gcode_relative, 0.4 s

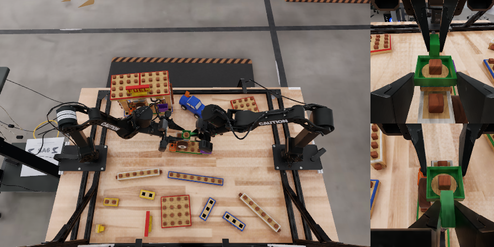R 69 -22 144, 6 71 -70, 100 -9 0, 11. L 75 36 132, -10 -96 -27, -99 10 0, 39. Camera -296 6 1050, 42 1 -91, 0 -100 -1

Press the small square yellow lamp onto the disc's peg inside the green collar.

T1 G91 G1 X-0.4 Y0.0 Z-0.4 A0.0 B0.0 C0.0 S0.0
T2 G91 G1 X0.0 Y0.0 Z0.0 A0.0 B0.0 C0.0 S51.2
